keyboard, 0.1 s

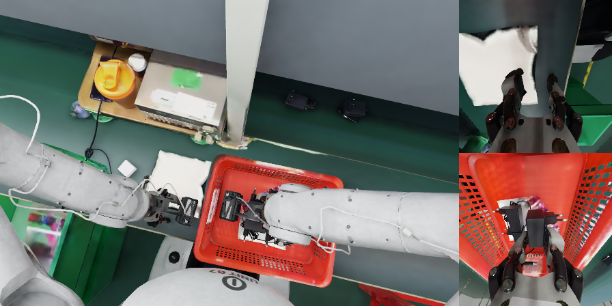R 92 806 -3, -13 99 4, 22 -1 97, 30. L -174 874 -6, 29 95 -8, -25 -1 -97, 45. Camera 897, 0 98 18, 100 0 0

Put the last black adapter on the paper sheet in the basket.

R> f11 x22
